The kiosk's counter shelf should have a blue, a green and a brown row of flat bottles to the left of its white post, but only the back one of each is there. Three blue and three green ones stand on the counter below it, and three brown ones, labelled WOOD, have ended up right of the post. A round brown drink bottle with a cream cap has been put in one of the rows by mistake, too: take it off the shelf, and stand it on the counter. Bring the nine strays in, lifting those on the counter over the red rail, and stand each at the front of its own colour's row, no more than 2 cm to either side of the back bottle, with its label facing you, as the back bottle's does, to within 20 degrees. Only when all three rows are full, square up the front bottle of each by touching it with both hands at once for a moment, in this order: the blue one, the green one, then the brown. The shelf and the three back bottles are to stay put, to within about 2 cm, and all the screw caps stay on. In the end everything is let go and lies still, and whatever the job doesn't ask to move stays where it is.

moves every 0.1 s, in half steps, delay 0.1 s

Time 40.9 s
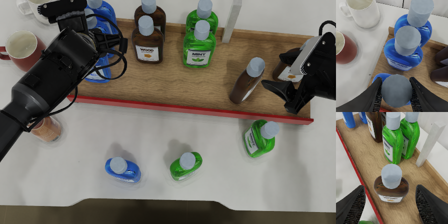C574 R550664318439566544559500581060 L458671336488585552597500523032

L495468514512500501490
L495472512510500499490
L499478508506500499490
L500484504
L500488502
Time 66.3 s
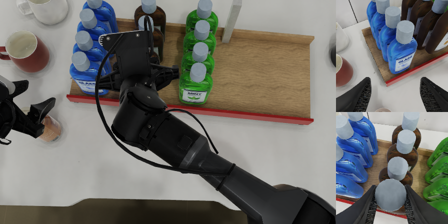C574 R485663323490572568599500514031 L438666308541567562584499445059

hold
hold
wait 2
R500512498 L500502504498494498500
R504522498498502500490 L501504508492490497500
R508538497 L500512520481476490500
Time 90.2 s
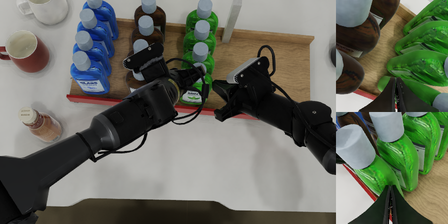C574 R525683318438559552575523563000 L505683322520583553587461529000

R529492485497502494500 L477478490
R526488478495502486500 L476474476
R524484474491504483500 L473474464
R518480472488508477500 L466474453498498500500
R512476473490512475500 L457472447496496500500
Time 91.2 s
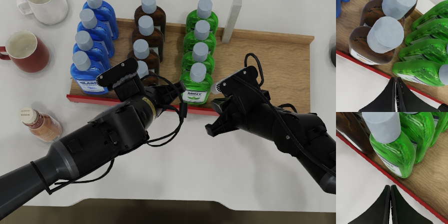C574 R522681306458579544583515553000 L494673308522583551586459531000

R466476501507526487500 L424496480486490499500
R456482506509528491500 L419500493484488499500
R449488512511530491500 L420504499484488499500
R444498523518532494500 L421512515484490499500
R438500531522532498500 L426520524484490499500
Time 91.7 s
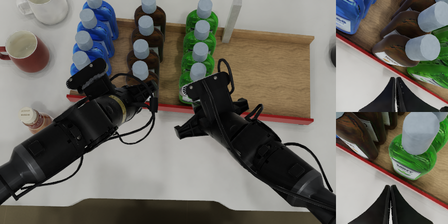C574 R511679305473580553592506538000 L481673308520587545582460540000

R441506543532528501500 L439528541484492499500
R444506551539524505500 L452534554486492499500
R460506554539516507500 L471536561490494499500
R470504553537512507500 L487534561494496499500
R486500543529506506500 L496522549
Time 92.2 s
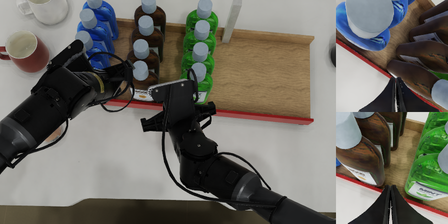C574 R500682311482568571597501524000 L472678317517591539580464548000

R493500531522502504500 L501514536
R500498520512500501500 L498506520
R505498512506498499500 L497502512
R508500505 L497500506
R508498505 L497498506
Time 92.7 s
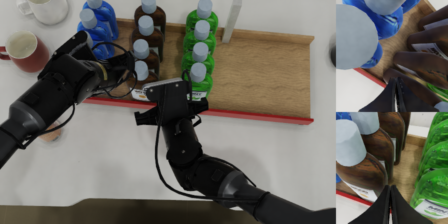C574 R497683316481560578597501523000 L473681322517591538581465548000

R508498505 L494498504
R508498505 L494498504
R506498505 L496500504
R504498504
R504496504
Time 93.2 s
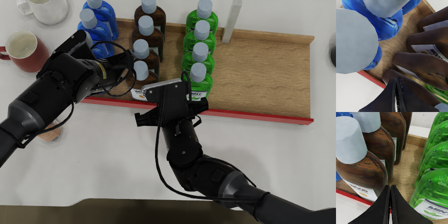C574 R497683315480559578597500525000 L473681322518591538580464548000

R504496504
R502496502
R500494500
R500496500
R500496500
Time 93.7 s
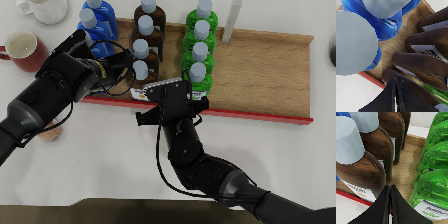C574 R498683316480559578597500524000 L473681323518591538580464548000

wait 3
R496502504 L504504502
R495504508 L508510503
R487504509 L514508503
R481504508 L518506502
R478506506 L522500500
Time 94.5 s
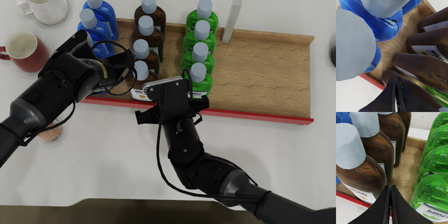C574 R497682317480558579597501524000 L474682323518591537580464549000

R478510504 L524496500
R482512504 L518496500
R484512499500502498500 L514498499
R490512497 L508498499
R494510497 L506498499
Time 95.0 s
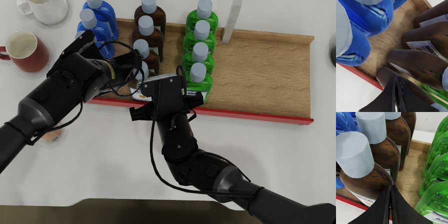C574 R495682318480558579597501524000 L477682323519591538579463549000

R494510499 L506498497
R494510499 L506500497
R494510499 L504500498
R494508499 L504500498
R492504499 L504500498
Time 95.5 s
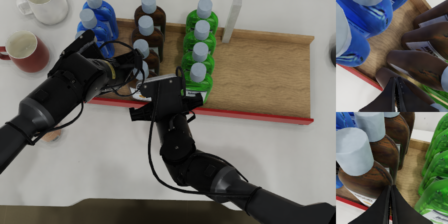C574 R495683318482558579597500523000 L477682323518590538579463549000

R492502497 L504500498
R492502497 L504500498
R492502497 L504500498
R494502497 L504500498
R496502498 L504500498
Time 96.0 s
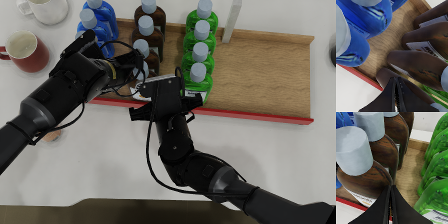C574 R495683318482558579598500522000 L477682323518591538580464548000

R496502498
R496502498
R496502498
R496502498
R496500498
R496500498
R496500498
R496500498
R496500498
R496500498
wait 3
R500500498 L498500500
R504500498 L494500501
R508502497 L490500501
R512502497 L486500501
R518502496 L480500502
R522500496 L476500502
R528498498 L472500502
R534494501 L466498507
R536482493502506498500 L468486497
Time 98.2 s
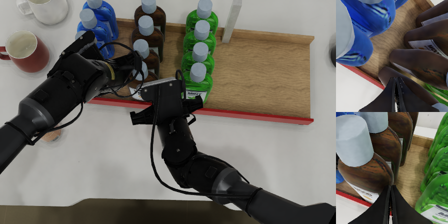C574 R494685316477560577596502527000 L476683322519591536581465548000

R537470485504510498500 L469474487
R544448456504512498514 L458456457504496500514
R552436429504514498507 L446442430502496500507
R575432417504514496540 L425442416500496502540
R593436418503516494537 L408444415498496504537
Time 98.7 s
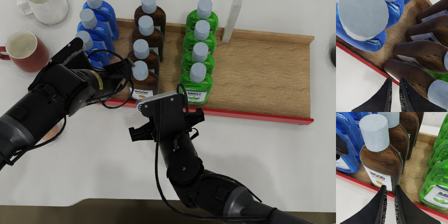C574 R494678306474559576595504530014 L472676315520590539580462546014

R595454442501516492531 L414462437496496504530
R585468465501516492512 L426474458496496504511
R567482488501514494500 L448490480498496504500
R554490501501514494500 L465498489
R545494508501514494500 L474502496
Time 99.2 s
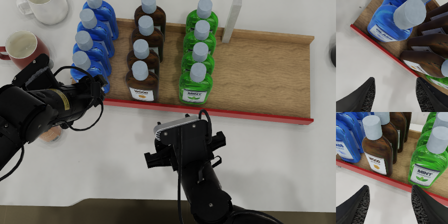C574 R502671294475559577596503529049 L462668305520590538580462547049

R543496510501514494500 L476502498
R543496510503514494500 L476500498
R543496510503514494500 L476500498
R537496511502512496500 L480500500
R523496508502508498500 L488500499
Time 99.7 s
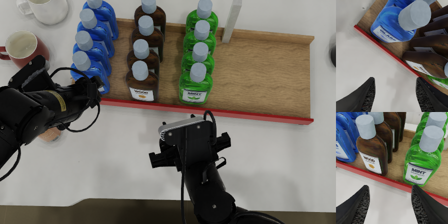C574 R506670294479559578597501526049 L460668304519590538580463548049

R512498505 L494502501
R508500503
R504500502
hold
hold
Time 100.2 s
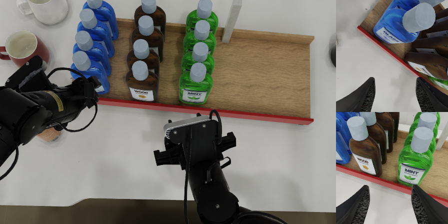C574 R507670295480559578597500524049 L460669304519591538580463548049

hold
hold
hold
hold
hold
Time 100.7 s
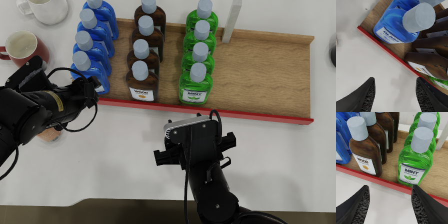C574 R507670295480559578597500524049 L460669304519591538580463548049

hold
hold
hold
hold
hold
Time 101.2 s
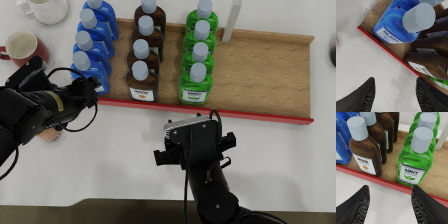C574 R507670295480559578597500524049 L460669304519591538580463548049

done
